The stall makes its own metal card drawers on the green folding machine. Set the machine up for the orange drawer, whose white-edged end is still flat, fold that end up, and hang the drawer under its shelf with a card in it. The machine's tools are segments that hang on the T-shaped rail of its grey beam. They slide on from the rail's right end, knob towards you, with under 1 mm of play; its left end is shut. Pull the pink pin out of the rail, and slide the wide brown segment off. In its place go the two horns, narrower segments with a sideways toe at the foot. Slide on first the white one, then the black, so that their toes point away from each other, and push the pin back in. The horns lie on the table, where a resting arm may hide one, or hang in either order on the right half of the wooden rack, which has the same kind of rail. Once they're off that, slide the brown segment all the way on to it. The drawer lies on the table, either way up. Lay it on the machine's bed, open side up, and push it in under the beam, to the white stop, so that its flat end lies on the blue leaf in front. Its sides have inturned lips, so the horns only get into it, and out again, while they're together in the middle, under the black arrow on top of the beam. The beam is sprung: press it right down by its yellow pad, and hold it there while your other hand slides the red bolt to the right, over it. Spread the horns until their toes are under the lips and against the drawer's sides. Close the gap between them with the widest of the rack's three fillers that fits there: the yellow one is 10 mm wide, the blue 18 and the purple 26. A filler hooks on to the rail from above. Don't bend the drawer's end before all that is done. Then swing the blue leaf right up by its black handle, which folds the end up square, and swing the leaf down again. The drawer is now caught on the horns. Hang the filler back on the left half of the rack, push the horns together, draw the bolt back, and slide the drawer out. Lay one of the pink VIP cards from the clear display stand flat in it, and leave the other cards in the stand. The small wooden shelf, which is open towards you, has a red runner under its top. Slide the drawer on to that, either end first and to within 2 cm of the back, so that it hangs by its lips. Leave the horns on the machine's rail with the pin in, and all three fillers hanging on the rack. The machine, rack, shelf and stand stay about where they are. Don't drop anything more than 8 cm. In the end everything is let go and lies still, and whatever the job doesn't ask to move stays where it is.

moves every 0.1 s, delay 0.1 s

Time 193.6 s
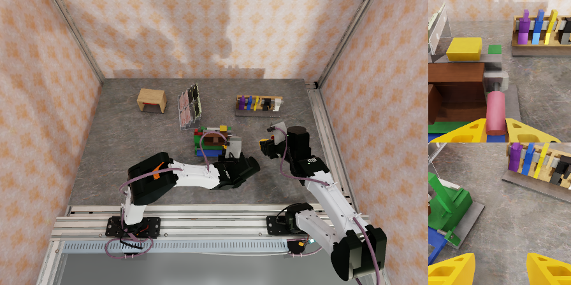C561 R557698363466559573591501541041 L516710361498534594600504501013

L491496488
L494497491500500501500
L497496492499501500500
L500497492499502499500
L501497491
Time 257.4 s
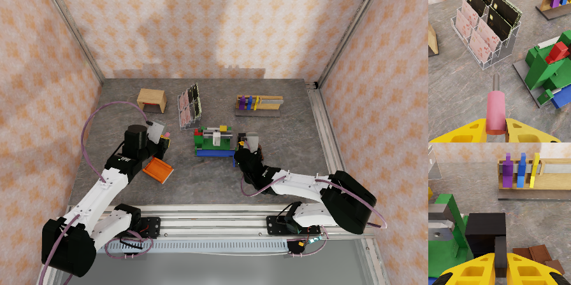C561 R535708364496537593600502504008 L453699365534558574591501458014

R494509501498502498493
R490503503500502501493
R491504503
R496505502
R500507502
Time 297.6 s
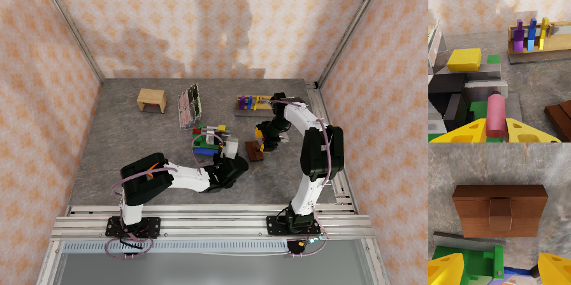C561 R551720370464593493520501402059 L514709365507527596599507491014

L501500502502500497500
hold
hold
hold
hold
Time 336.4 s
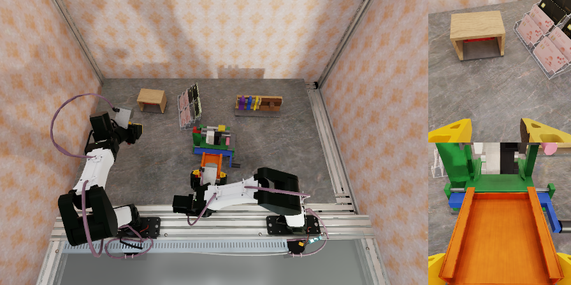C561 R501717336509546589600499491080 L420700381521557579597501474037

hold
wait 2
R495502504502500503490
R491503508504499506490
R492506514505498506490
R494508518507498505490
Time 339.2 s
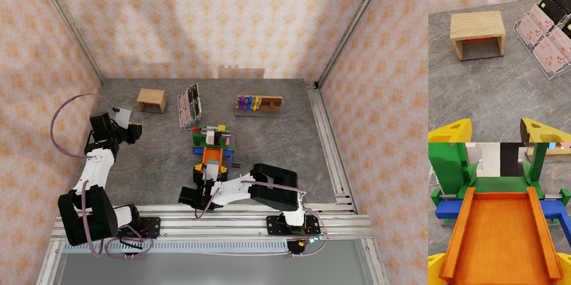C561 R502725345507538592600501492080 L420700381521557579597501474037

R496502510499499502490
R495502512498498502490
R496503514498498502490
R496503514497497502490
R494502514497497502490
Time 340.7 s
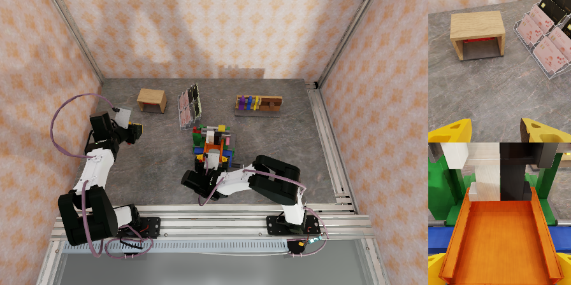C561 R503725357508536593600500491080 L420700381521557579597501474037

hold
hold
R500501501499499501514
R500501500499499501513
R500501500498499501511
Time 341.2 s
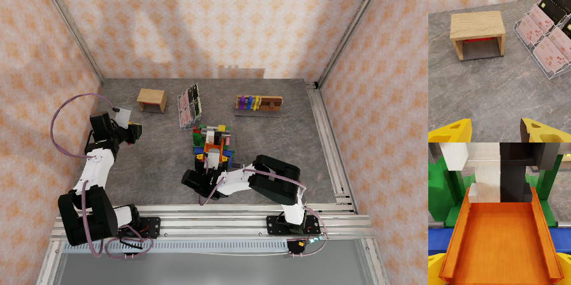C561 R504726357508536593600500491092 L420700381521557579597501474037

R497500499
R496499499
R496499499
R496499499
R497499499
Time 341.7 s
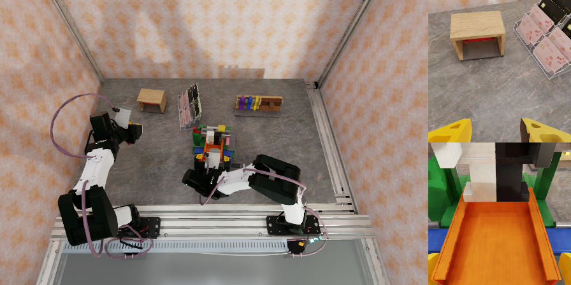C561 R504726358508537592600499492092 L420700381521557579597501474037

R497498499
R498497499
R498497500
R499497500
R499497500
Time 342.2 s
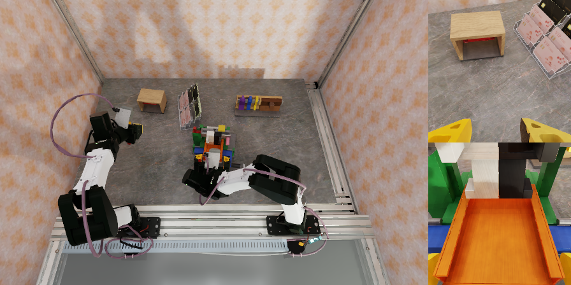C561 R504727357507538592600500492092 L420700381521557579597501474037

R499497500
R499496500
R499497500
R499497500
R499498500
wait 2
R503499492498501497500
R506500483495502495500
R506498477493502496500
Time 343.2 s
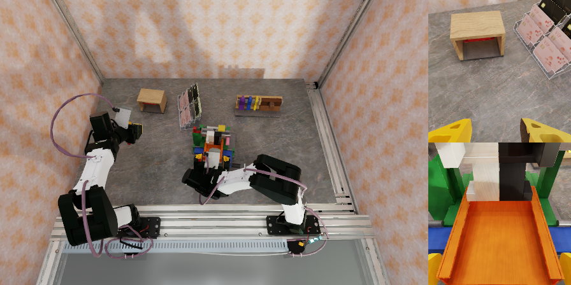C561 R503725356508540591600499491092 L420700381521557579597501474037

R505497472492502497500
R502499478494501499500
R499501485496501501500
R501503492498501501460
R502504495498501500460
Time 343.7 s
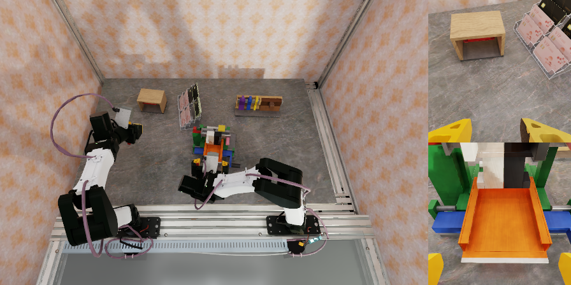C561 R502723350507544590600501492072 L420700381521557579597501474037

R503503496499501499479
R502503496
R502503497
R502503497
R500502505500500500500
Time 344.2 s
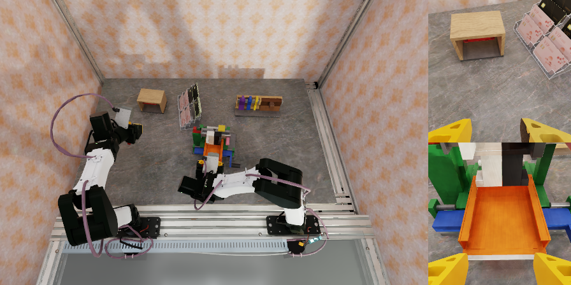C561 R502723349508544589600502491052 L420700381521557579597501474037

R498502512500499502500
R498502517
R499502519
R502502521
R503502520
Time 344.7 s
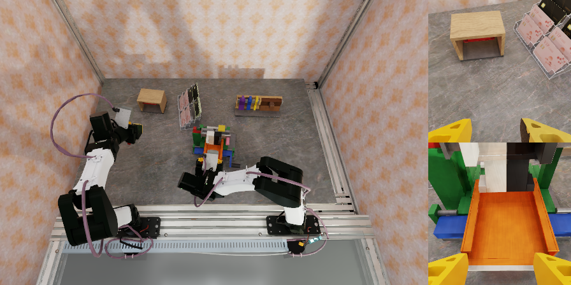C561 R501723353507545589600502491052 L420700381521557579597501474037

R503502520
R503503521501499500500
R504504521
R504505521501498499500
R504507520
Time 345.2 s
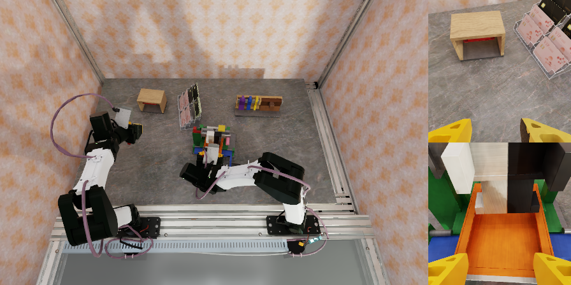C561 R502723360507544589600502491051 L420700381521557579597501474037

R503508518
R503509515
R503509515
R503509517500500501500
R504509519
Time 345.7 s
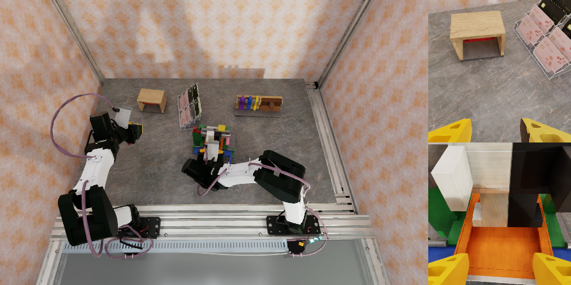C561 R503723363506544590600499494050 L420700381521557579597501474037

R504509517
R503508513499501500500
R502507508
R502507507
R502507506
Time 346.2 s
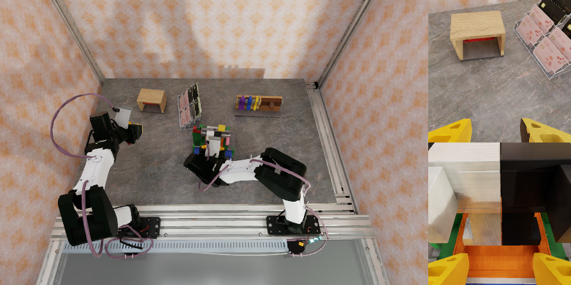C561 R504723367507544589600501492050 L420700381521557579597501474037

R501507506
R501507505
R501507505
R501507506
R501506505
R500506504
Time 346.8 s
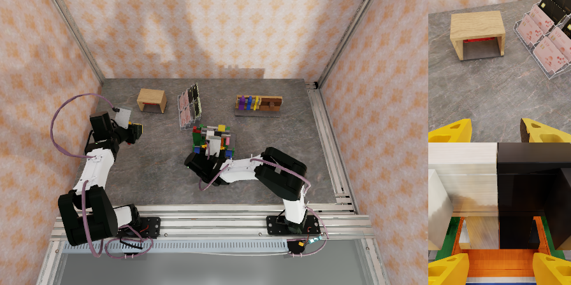C561 R505723368507545589600501492050 L420700381521557579597501474037

R499506501
R499505500
R500504500
R500504500
R501503499
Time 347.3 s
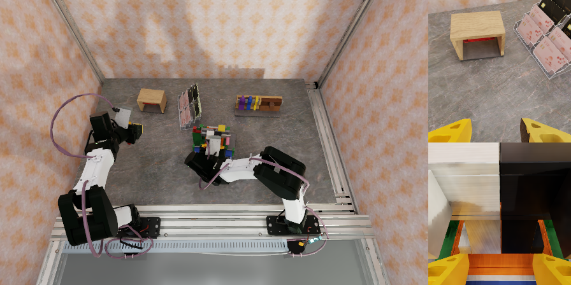C561 R504723368507544589600501492050 L420700381521557579597501474037

R501503499
R501503499
R501503499
R501503499
R501503499
R501503499
R501503499
R506501489499502497500 L505494503505497499500
R511498479499503494500 L510487505509494499500
R513496471498503494500 L527486503512493495500
R514490466497503494500 L539485500514492492500
R518476466494505499500 L551487497515493488500
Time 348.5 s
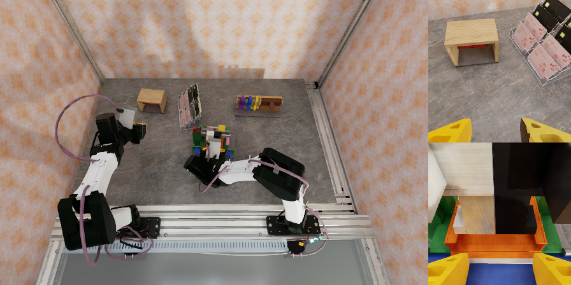C561 R505726363509547588600497492050 L430698380522551583597500475037

R522462469490507503500 L556488495515492486500
R524445472488509509491 L559491494513493484500
R523435473488511514491 L560494494512493484500
R525434476486514517489 L553495494510493485500
R527438478484516518493 L547498495508494486500
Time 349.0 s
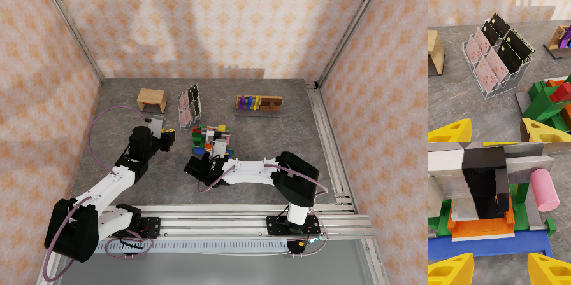C561 R509711355510559580598508482039 L460699374534538586594488468037

R526445483482518520490 L535501497506494489500
R526451487481519521493 L528502498505495491500
R524461492481520520490 L522506497502497495500
R520468494481520520493 L520511495499500499500
R516474497481520520490 L511509497
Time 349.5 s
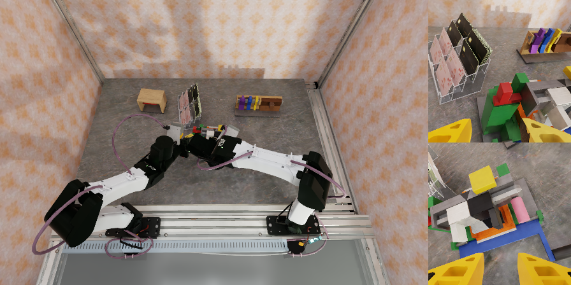C561 R510695355506576565586529458023 L475703371539535585592482466037

R513478501481521520494 L504505500
R509487506481521519491 L499501503501497499500
R506496510480521518493 L499500503501497499500
R502506517482520518493 L499500503
R498510524483520519500 L499500503
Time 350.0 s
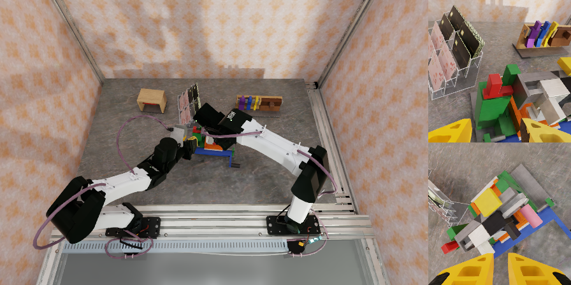C561 R510691365498587549561539431008 L476704370539536585592483465037

R497512524487517516500 L499500502
R494510524490515514500
R497505515493510510495
R497500512496507507495
R499494504498504505500 L500502499
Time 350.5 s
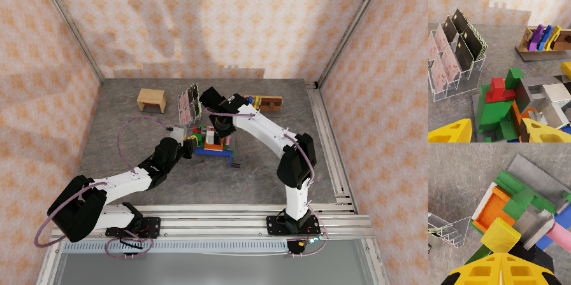C561 R509699375496593537543535417000 L476703371537535586593482467037

R499490500500503504500 L500502499
R499489497500502503500 L500503499
R499489497501502503500 L500503499
R500488497501502503500 L500502499
R500488497501502503500
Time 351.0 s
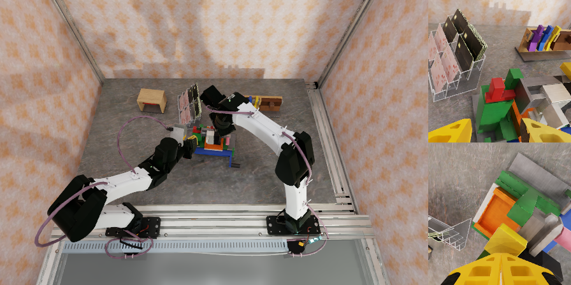C561 R509699376495593536542535416000 L476704371537535586593482467037

R500489497
R500489497
R501490497
R501491497
R502493497
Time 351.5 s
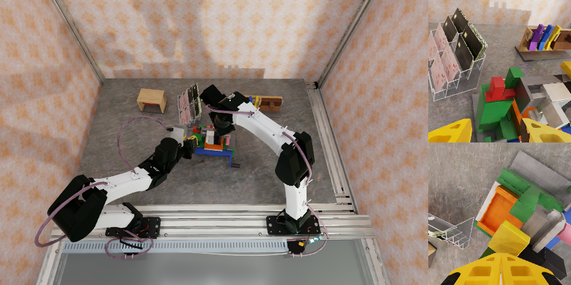C561 R508699377494593537540536416000 L476704371537535586593482467037

R502493497
R502494498
R501496498
R501500498
R501502499
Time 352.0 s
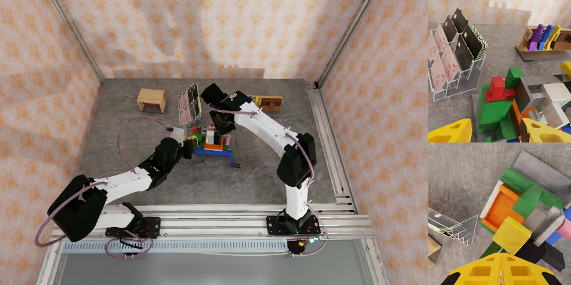C561 R509696376492592538539538416000 L476704371537535586593482467037

R501503499
R501502499
R501502499
R501502499
R501502499
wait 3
R498507500 L503499507500500499500
R496512500502499500500 L506498515501500499500
R496517500 L509500521
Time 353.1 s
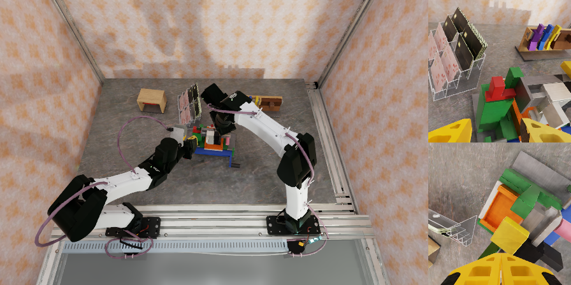C561 R509697376493593537539537416000 L476706371537537585593483467037

R497520501 L512495526502500498500
R494514504504500502500 L513486528505500496495
R493514505504500502500 L512483527506500495495
R493518505503500501500 L511486523505500496500
R494521505 L508489519504500497500
